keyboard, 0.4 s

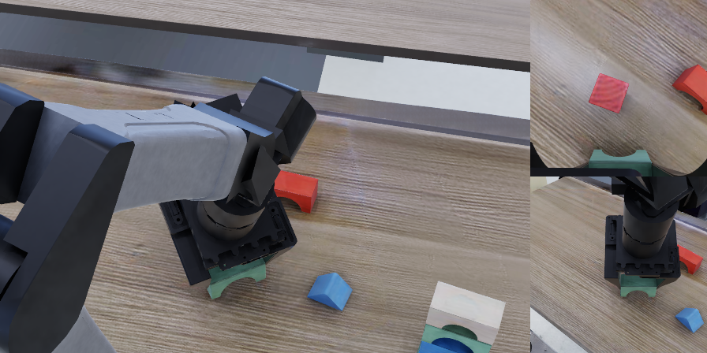R -33 730 502, -15 90 41, 91 -3 41, 58. Camera 764, 0 76 65, 100 0 0

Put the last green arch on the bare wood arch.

> d57 r74 s33 k1 e17 j1 x11
